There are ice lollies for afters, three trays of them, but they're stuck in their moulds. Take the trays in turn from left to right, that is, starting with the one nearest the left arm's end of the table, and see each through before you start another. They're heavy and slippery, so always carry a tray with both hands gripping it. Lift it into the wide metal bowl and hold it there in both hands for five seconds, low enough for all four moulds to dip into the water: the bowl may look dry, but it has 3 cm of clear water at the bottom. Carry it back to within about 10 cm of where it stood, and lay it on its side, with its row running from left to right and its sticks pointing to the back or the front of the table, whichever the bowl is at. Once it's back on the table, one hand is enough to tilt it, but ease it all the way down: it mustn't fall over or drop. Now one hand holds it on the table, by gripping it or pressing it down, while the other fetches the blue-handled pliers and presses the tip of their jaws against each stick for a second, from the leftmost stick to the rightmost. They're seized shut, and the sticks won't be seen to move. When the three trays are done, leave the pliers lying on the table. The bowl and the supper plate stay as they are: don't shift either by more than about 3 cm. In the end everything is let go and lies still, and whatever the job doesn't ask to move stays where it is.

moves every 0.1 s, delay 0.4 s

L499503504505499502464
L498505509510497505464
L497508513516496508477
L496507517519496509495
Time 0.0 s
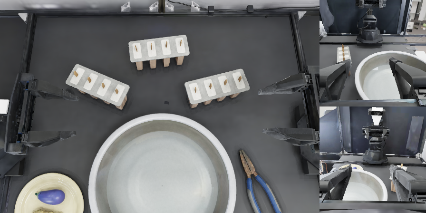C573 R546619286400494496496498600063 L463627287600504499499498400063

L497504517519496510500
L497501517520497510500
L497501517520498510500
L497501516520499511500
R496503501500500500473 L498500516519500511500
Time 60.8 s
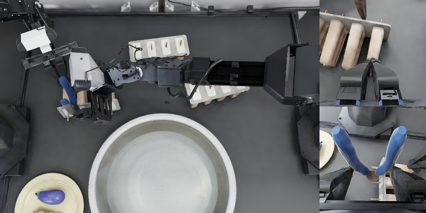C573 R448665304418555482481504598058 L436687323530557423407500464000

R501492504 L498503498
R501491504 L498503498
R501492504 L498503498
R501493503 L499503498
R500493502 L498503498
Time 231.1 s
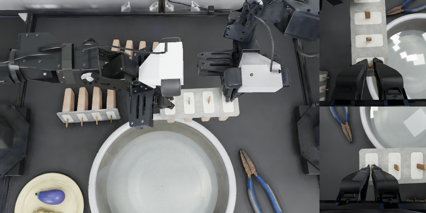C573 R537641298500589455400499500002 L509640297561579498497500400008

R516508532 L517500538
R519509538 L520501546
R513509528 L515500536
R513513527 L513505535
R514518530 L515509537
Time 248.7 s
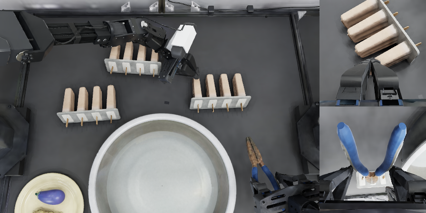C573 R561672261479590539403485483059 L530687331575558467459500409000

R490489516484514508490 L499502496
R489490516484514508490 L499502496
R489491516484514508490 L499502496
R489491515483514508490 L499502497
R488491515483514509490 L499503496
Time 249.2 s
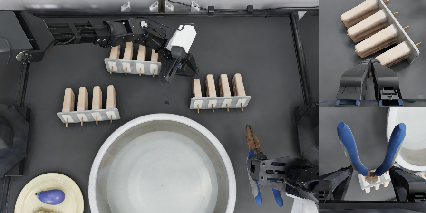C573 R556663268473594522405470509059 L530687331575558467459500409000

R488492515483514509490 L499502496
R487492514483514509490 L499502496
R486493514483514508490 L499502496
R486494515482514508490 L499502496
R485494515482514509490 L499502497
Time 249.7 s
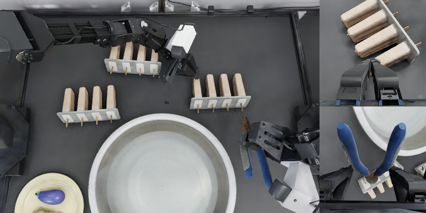C573 R551657277462592506415462536059 L530687331575558467459500409000

R485494516482515509490 L499502497
R484493515482515509490 L499502497
R484493516481515509490 L499502496
R483493516481515509490 L499502497
R483494518481516509490 L499502496
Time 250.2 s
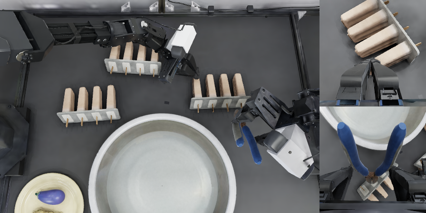C573 R546652285449586494429462560059 L530687331575558467459500409000

R482495518481516509490 L499502496
R481497520481516508490 L499502496
R480498521481515509490 L499502497
R480502523480516509490 L499502496
R481506523480516508490 L499502496
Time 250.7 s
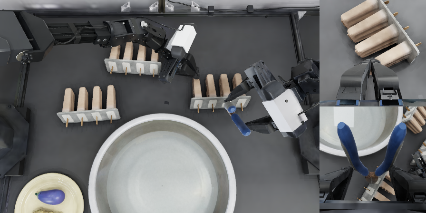C573 R540647294435575486448470580059 L530687331575558467459500409000

R486507515485512505490 L499502496
R489511511487510504490 L499502496
R490514509489508504490 L499502497
R491515509489509504490 L499503497
R493514510490509503490 L499502497
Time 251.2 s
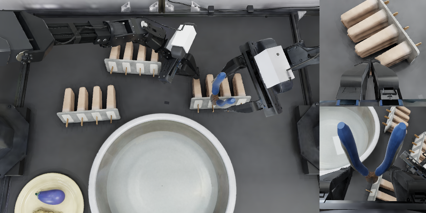C573 R533646303423562484468485594059 L530687331575558467459500409000

R495513506491506502490 L499502497
R497513503493505501490 L499502496
R498514502494504500490 L499502496
R498514501494504500490 L499502497
R498514501494504500490 L499502496
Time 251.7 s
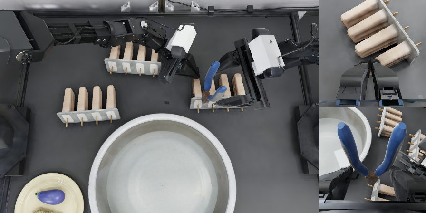C573 R530650307417554485478493597059 L530687331575558467459500409000

R498511501495504499490 L499502496
R499508501496503499490 L499502497
R500507500496502499490 L499502496
R500507500497502499490 L499502496
R500506499497501499490 L499502497
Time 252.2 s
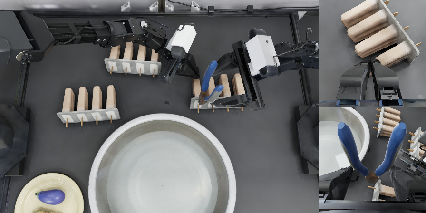C573 R529653308416552486481496598059 L530687331575558467459500409000

R500506500497502499490 L499502497
R500504500 L499502496
R500503499 L499502496
L499502497
L499502497
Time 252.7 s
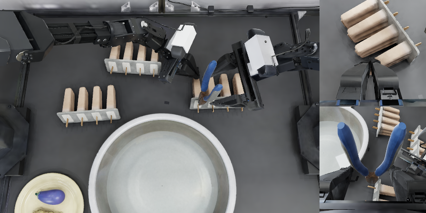C573 R529654309416552486482498598059 L530687331575558467459500409000

L499502496
L499502496
L499502497
L499503497
R500501500 L499503497
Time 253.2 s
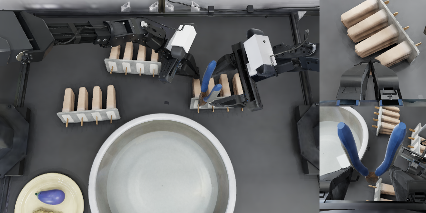C573 R529655309416552486484499599059 L530687331575558467459500409000

R501503501 L499502496
R501507501 L499502496
R501509501 L499502497
R501510500 L499503496
R501509501 L499502497
R500509501 L499502497
R500506501 L499502496
R501507501 L499502496
R501507501 L499502496
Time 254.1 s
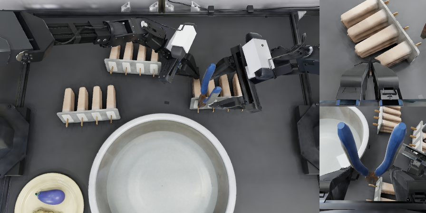C573 R529658308416552486483499598059 L530687331575558467459500409000

R501506501 L499502496
R500504501 L499503497
R500501500 L499502496
L499502497
L499502496
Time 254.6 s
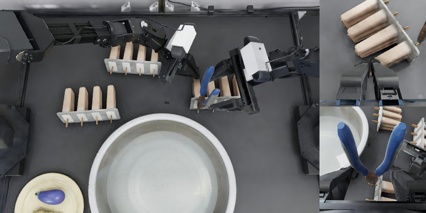C573 R529661309416552486483499599059 L530687331575558467459500409000

L499502496
L499502496
L499503496
L499502497
L499502496
L499502497
L499502496
L499503497
L500502496
L499503496
L499502496
R500502501 L499502496
R500503502 L499502496
R500505502 L499503496
R500506501 L499502496
R501507500 L499502496
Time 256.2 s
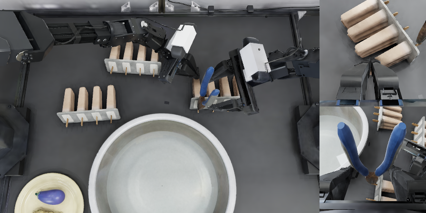C573 R529662309416552486483499599059 L530687331575558467459500409000

R503508499 L500502496
R503506500 L499502497
R502505500 L499502497
R502504499 L499503497
R501505499 L499502496
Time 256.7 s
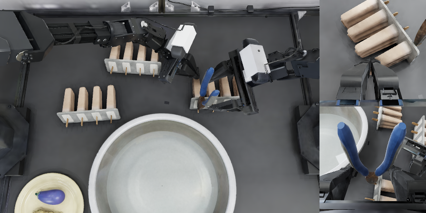C573 R529664309416552486483499599059 L530687331575558467459500409000

R501505499 L499502496
R501504499 L499503497
R501504499 L499503497
R501504499 L499502496
R501504500 L499502496
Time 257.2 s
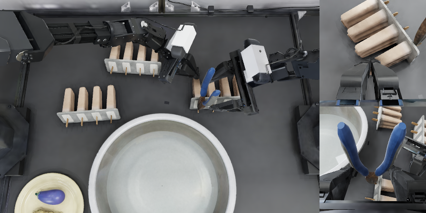C573 R530664309415551486483499599059 L530687331575558467459500409000

R501504500 L499502496
R501503500 L499503497
R502503500 L499503497
R501503500 L499503497
R501503499 L499503497
R501503499 L499502497
R501502499 L499503497
R501502499 L500503496
L499503496
L499502497
L500503496
L499503497
R501503499 L499502497
R502504499 L500503496
R502504499 L499503497
R502504499 L499503497
R502504499 L500503496
R502504499 L499502497
R502504499 L499502497
R502504499 L499502497
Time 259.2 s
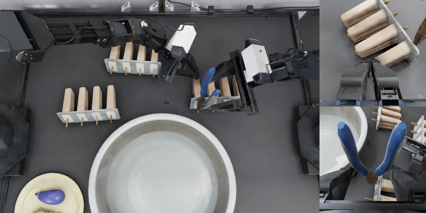C573 R530664309415551487484499599059 L530687331574558467459500409000

R502504499 L499503497
R502504499 L499502497
R502504499 L499502497
R502504499 L499502497
R502504499 L500502496
R502504499 L500502496
R502504499 L499502497
R502504499 L499502497
R502504499 L499502497
R502504499 L500502496
R502504499 L499502497
R495494502 L499502497
R488484504 L499502497
R491477503 L499502497
R495470501 L499502497
R506466499502498504490 L499502497
R513466499503498505490 L499502497
R518474501502500505490 L500502496
R521484503501501504490 L500502496
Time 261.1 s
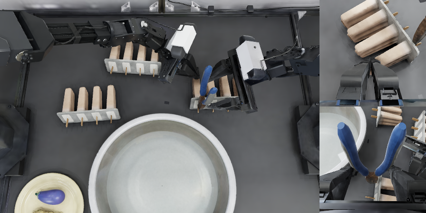C573 R529663310418555486484502599059 L530687331574558467459500409000

R517493502501501503490 L499502497
R513497502501501503490 L499502497
R506495502501500503490 L499502497
R501494502500501504490 L499502497
R498495502500501504490 L499502497
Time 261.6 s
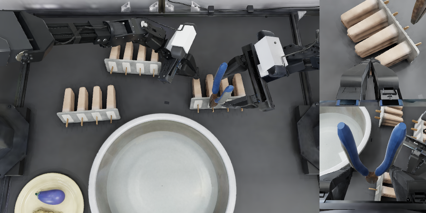C573 R537658309418555485482501598059 L530687331574558467459500409000

R497496502500501504490 L499502497
R497496503500501503490 L499502497
R497497503500502503490 L499502497
R497498503500501503490 L500502496
R496500502500501503490 L499502497
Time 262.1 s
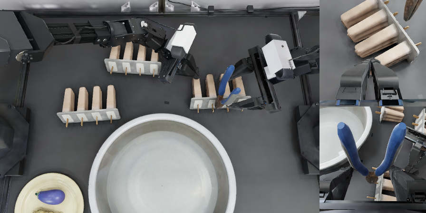C573 R540660308418555485482500598059 L530687331574558467459500409000

R496499503500502503490 L499502497
R496497502499501503490 L499502497
R496495503499501503490 L499502497
R496492502500501503490 L499502497
R496491503500501503490 L499502497
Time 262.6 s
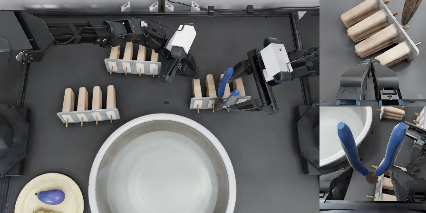C573 R540663309418555485482500598059 L530687331574558467459500409000

R496491502500501503490 L499502497
R496490502500501503490 L499502497
R497492502 L499502497
R497492502 L499502497
R498494502 L499502497
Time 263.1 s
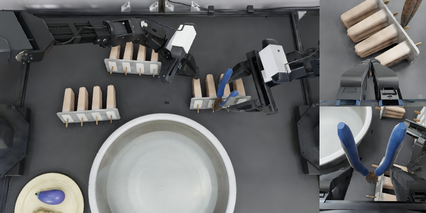C573 R540665309418555485482500598059 L530687331574558467459500409000

R498495502 L499502497
R498497502 L499502497
R499499501 L499502497
L499502497
L499502497
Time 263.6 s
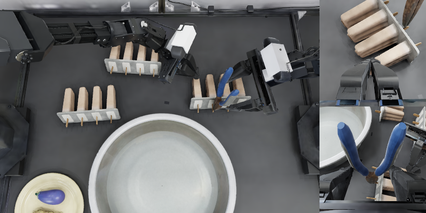C573 R540663309417553485482500598059 L530687331574558467459500409000

L499502497
R500502500 L499502497
R499504501 L499502497
R499506500 L499502497
R500507500 L500502497
R502508499 L499502497
R504509497 L499502497
R505509497 L499502497
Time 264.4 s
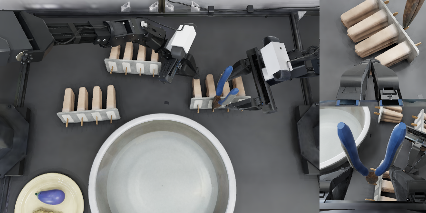C573 R539663309416552486483500599059 L530687331574558467459500409000

R506509496 L499502497
R505508497 L500502497
R505508497 L499502497
R504507497 L499502497
R504506497 L499502497
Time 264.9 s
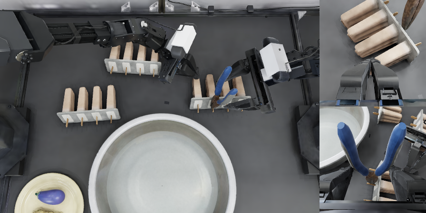C573 R539664310415552486483498599059 L530687331574558467459500409000

R504506497 L499502497
R504506497 L499502497
R503506497 L499502497
R502504498 L499502497
R502504498 L499502497
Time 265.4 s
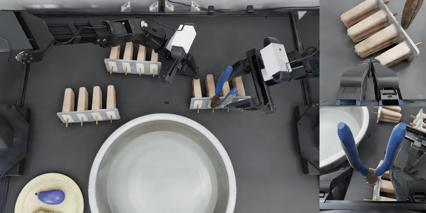C573 R539664310415551486483499599059 L530687331574558467459500409000

R502504498 L499502497
R502504498 L500502497
R502504498 L500502497
R502503498 L500502497
R502504498 L499502497
R502504498 L499502497
R502504498 L499502497
R502504498 L500502497
R502503498 L499502497
R496493501 L499502497
R490484503 L500502497
R492476502 L500502497
R495470501 L499502497
R504467501503499504490 L500502497
R512469502503500505490 L500503497
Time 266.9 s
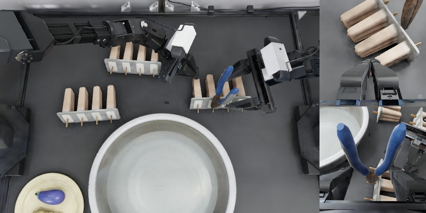C573 R539664310416553486484501599059 L530687331574558467459500409000

R516476504503501505490 L500502497
R519486505502501504490 L499502497
R516494504501501503490 L499502497
R512498504501501503490 L500502497
R504496503501501503490 L500502497
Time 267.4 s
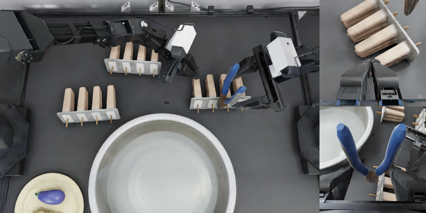C573 R543658308418555484482501598059 L530687331574558467459500409000

R500496503501501503490 L500502497
R498496504501501503490 L500502497
R496497505500501504490 L500502497
R495497505500501504490 L499502497
R495498504500502503490 L500502497
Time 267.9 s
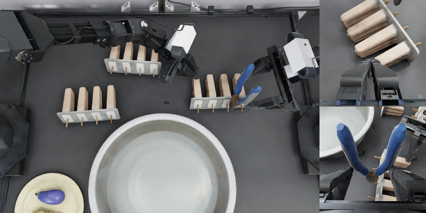C573 R550659309418555485482500598059 L530687331574558467459500409000

R495498504500502503490 L500502497
R495499504500502503490 L500502497
R495500504500501503490 L500502497
R495498504500501503490 L499502497
R495495505500502503490 L500502497
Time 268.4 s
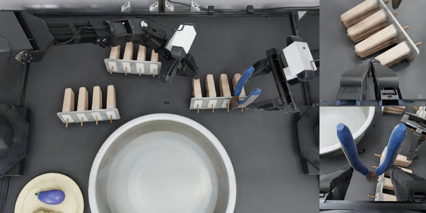C573 R550662309418555485482500598059 L530687331574558467459500409000

R495492505500502503490 L500502497
R495492505500501503490 L499502497
R495491505501501503490 L500502497
R495492504501501503490 L500502497
R495492504 L500503497
